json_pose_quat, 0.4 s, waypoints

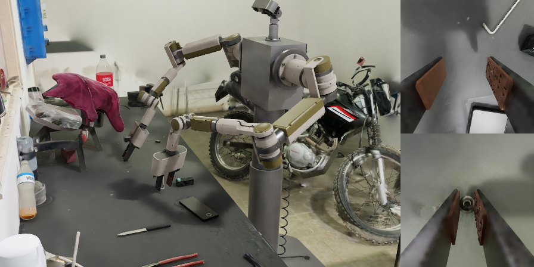R 607 -318 27, 53 0 -85, 0 -100 0, 15. L 530 107 58, 12 -28 -95, -92 -40 0, 49. Camera 934 1681 874, -32 -88 -34, -94 34 0
{"right": {"position": [0.607, -0.318, 0.027], "rotation": [0.001, -0.961, 0.000, -0.276], "gripper": 0.015}, "left": {"position": [0.530, 0.107, 0.058], "rotation": [0.084, 0.828, -0.540, 0.129], "gripper": 0.049}}

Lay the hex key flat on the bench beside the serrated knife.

{"right": {"gripper": 0.000}, "left": {"position": [0.505, 0.011, 0.057], "rotation": [0.080, 0.685, -0.721, 0.071], "gripper": 0.054}}
